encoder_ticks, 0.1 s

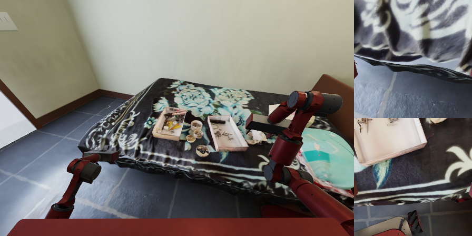R joints 151 -81 -83 -104 -8 141 1, 540 -425 268, 38 -14 -91, -35 -94 0, 92. L joints -88 -86 109 -125 13 76 -17, 576 421 71, 74 1 -67, -1 -100 -3, 92. Torso joints 386. Base. Camera 88 2 720, 79 0 -61, 0 -100 0
3767,1132,1101,867,1960,3658,2064,92,1044,1070,3290,630,2196,2916,1857,92,386,0,0,2048

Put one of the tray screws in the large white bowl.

3767,1132,1101,867,1960,3658,2064,92,1044,1070,3290,630,2197,2917,1857,92,386,10,2,2054
